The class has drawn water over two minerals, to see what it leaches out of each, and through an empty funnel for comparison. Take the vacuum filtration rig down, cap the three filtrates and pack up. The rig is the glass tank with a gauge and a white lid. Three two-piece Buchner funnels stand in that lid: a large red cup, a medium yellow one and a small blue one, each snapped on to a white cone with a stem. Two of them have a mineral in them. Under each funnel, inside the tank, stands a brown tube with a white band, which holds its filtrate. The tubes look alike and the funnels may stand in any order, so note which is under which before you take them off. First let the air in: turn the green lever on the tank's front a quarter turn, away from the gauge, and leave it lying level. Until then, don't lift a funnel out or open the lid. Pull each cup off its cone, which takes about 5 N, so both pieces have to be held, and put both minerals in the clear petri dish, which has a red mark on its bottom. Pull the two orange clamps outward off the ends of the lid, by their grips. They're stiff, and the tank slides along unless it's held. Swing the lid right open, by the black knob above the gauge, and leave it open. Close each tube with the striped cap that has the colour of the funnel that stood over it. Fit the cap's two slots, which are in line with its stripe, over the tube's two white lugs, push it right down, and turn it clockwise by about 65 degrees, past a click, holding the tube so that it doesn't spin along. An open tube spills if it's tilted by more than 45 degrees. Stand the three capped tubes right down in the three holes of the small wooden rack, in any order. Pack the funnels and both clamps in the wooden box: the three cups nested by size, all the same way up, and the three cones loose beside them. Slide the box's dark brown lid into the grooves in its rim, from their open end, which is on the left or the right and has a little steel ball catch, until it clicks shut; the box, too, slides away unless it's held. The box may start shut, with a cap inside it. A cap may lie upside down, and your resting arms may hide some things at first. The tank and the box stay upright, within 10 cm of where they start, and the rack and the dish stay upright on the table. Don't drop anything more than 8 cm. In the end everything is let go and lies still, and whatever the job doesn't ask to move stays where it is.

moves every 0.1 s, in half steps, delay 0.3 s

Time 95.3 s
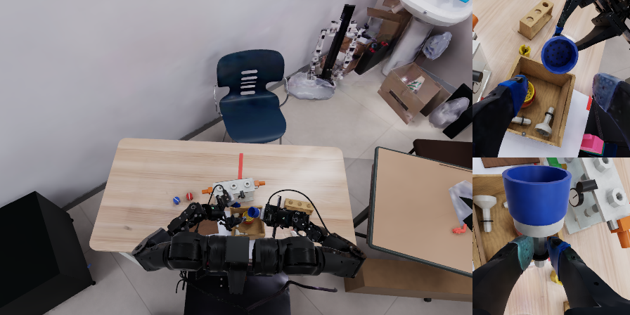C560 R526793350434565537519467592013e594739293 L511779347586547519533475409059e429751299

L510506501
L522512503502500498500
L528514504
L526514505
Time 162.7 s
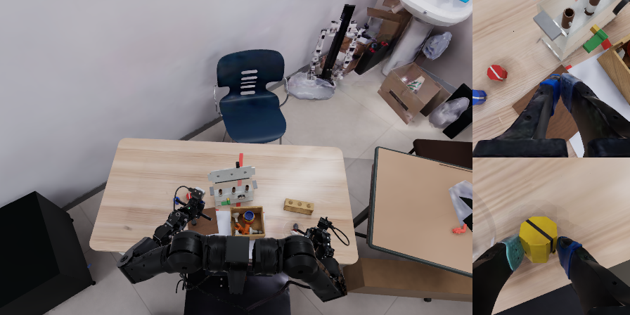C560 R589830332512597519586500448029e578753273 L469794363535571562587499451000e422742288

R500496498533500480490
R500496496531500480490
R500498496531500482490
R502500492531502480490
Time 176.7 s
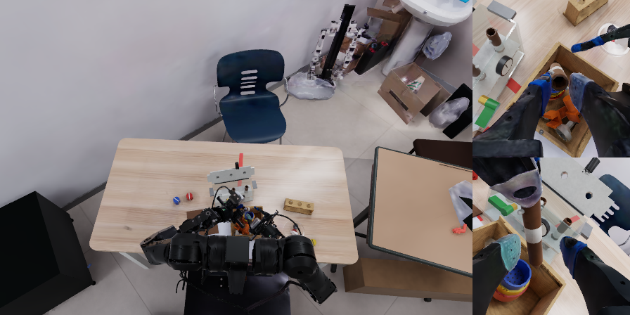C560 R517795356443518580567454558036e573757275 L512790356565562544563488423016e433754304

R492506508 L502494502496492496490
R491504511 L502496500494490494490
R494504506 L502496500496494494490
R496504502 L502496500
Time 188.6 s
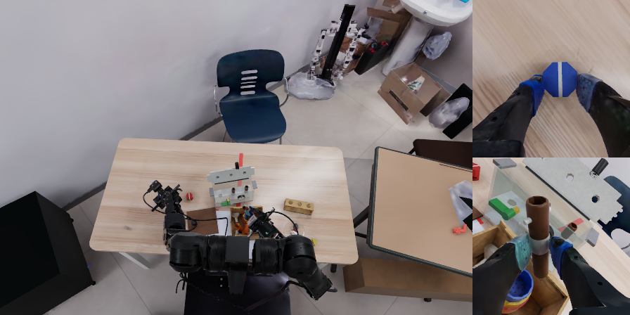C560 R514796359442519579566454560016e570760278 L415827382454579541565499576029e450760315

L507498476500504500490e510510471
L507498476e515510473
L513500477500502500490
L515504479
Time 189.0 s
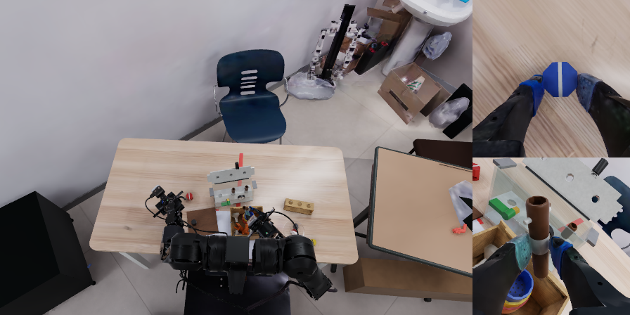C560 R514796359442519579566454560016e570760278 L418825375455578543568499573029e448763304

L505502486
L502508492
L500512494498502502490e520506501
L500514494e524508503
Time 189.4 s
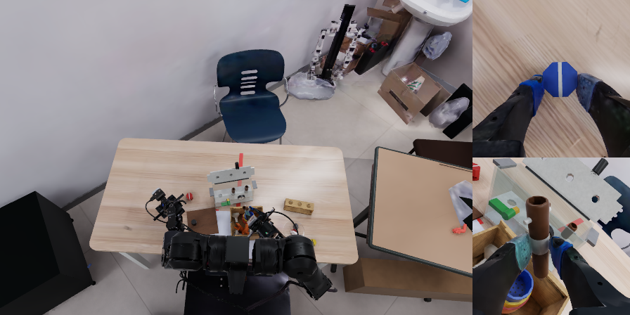C560 R514796359442519579566454560016e570760278 L420825371456578544569499572029e450765299

L502516494
L500512498
L498506502
hold
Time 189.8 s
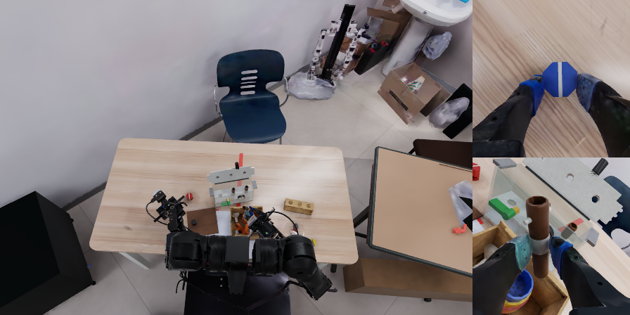C560 R514796359442519579566454560016e570760278 L420827370456578543570500571029e453766299

hold
hold
hold
L498498500500500500516
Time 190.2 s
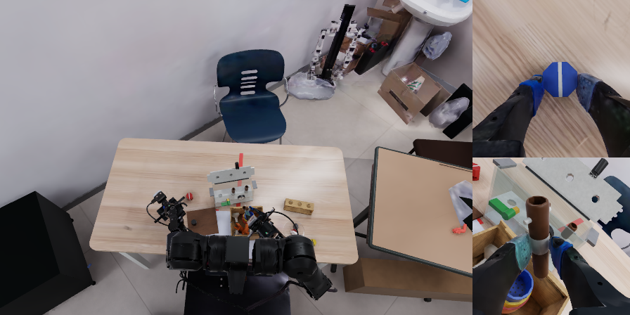C560 R514796359442519579566454560016e570760278 L420828370456579543570500572029e453766299

L500500500500500500516
L500500500500500500512
hold
hold
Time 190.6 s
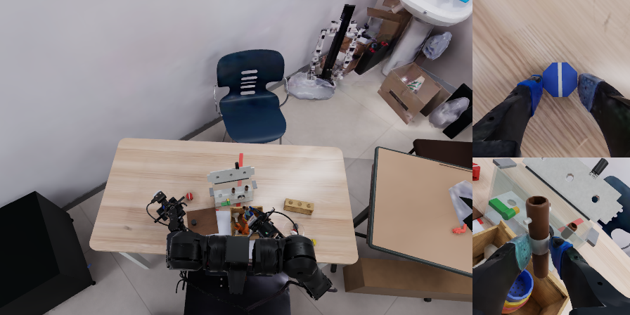C560 R514796359442519579566454560016e570760278 L420828370456579543570500572037e453766300

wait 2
L500490500
L500478500
L498468500496508498500
L498466494492514496500
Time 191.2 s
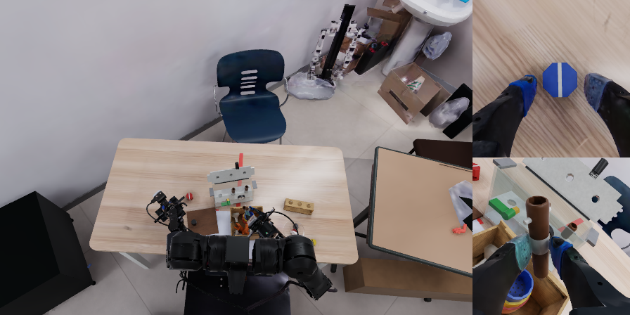C560 R514796359442519579566454560016e570760278 L420828370456579543570500572043e453766299

L494470494488524497500e477492487
L500480494482530495500e476490495
L498488492480530493500
L494486494482532495500
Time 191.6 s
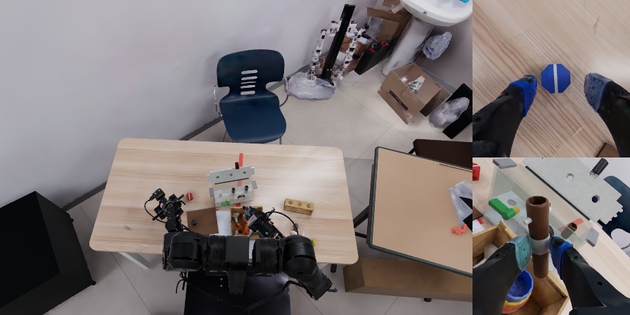C560 R514796359442519579566454560016e570760278 L421823370462582543575500566043e450765298

L498488494480534493500
L502488498481534491500
L500488500481532491500
L500492494479532491500
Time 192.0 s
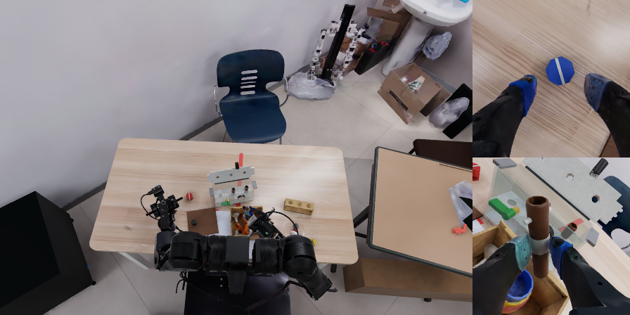C560 R514796359442519579566454560016e570760278 L421820368475589538588505547043e444762298

L500490496479532491500
L498490496479532491500
L500496498481526491500
L498502500484522493500
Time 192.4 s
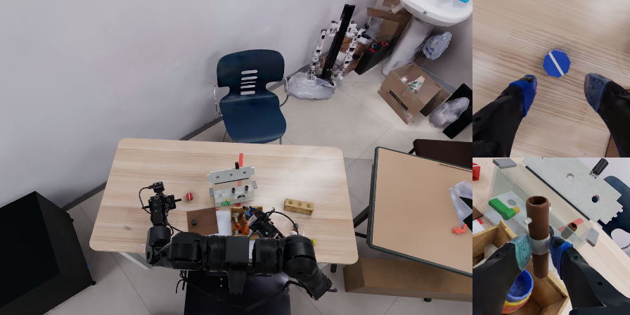C560 R514796359442519579566454560016e570760278 L421818368489595529597504523043e438758301

L500508500490514495500
L500510502496506496500
L500508500
L502504500
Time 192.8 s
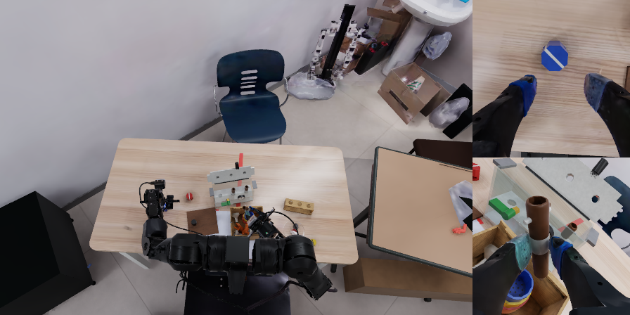C560 R514796359442519579566454560016e570760278 L421818367498598519600501504043e436755307

hold
hold
hold
L500512502
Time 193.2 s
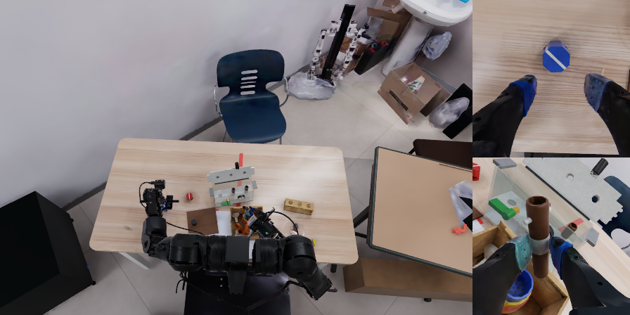C560 R514796359442519579566454560016e570760278 L420819367499599517600501502043e436755309

L498524502
L496528502
L498526502
L500522502
L500518502
L500516502
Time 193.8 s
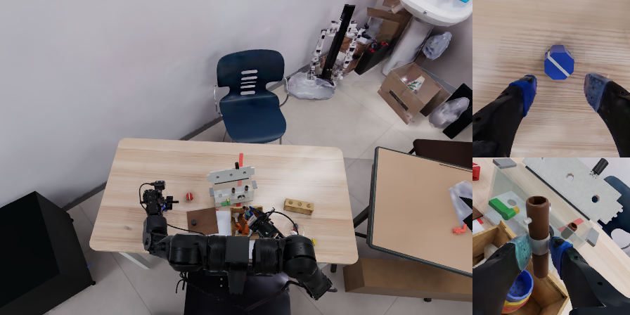C560 R514796359442519579566454560016e570760278 L420823368500598518600500503043e437755311

L500512502
L500512502
L500514502
L500510500
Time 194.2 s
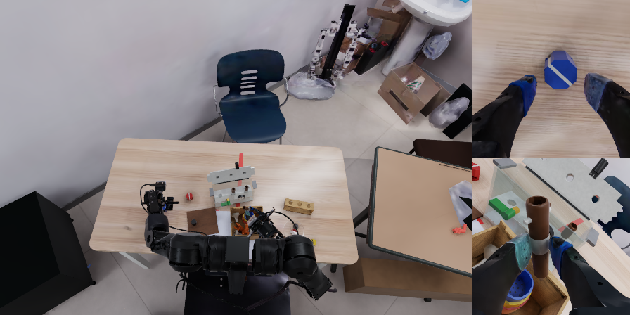C560 R514796359442519579566454560016e570760278 L420826368500598518600500503043e438755313

L500506500
hold
L500502500500502500471
L500502498500502500471
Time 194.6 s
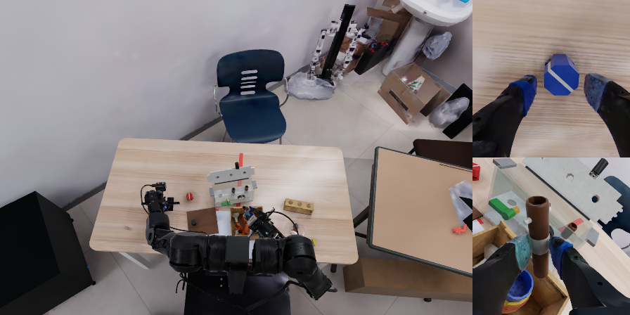C560 R514796359442519579566454560016e570760278 L420828369500598518600500503043e439754315

L500502498498500500483
L500502498498500500486
L500502498498500500486
L500500498500500500486
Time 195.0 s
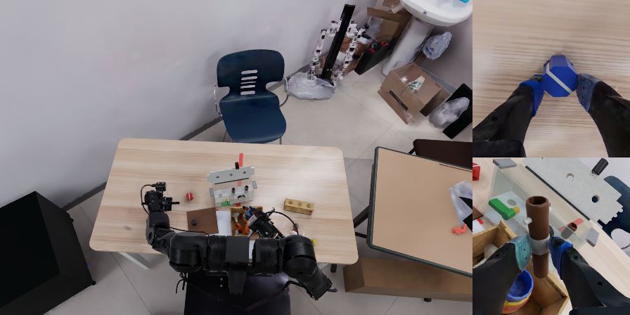C560 R514796359442519579566454560016e570760278 L420828369500598518600499503029e439754315

hold
hold
hold
hold
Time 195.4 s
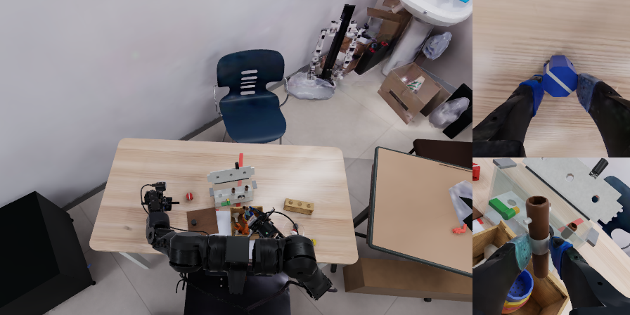C560 R514796359442519579566454560016e570760278 L420828369500598518600499503029e439754316

R500496500500504500490 L500490500
R502492500502506502490 L500480500
R502488498504506504490 L514460499502504498490
R500486498504508504490 L528442498506508496490
R498490498 L546444495510514495490
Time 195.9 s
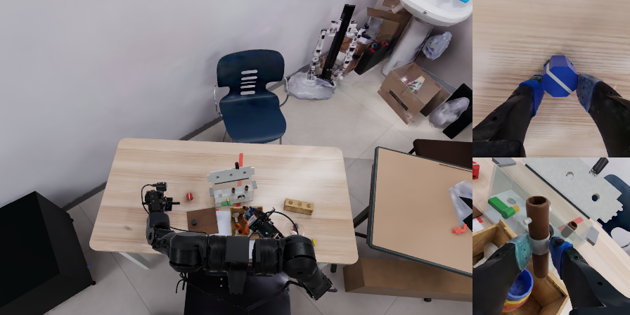C560 R514797359443520580566454559016e570760277 L420828369500599517600500501029e439755314

R498494500 L558454491510516493490
L561462487508516492490
L559462489510516491490
L561460489510518493490
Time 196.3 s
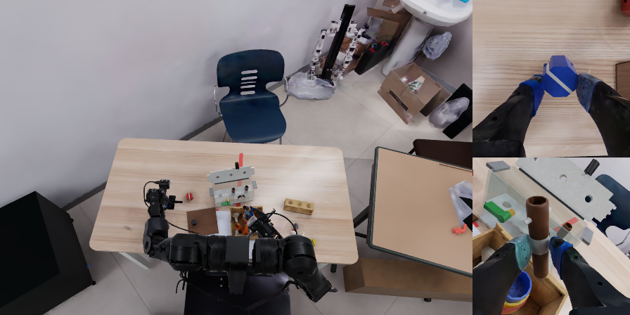C560 R514795359445517582569454556016e570759276 L427818368503598520600498494029e436756307

L565462486510518491490
L544474494508512494490
L544476492506510494490
L555468489508514494490e485490483
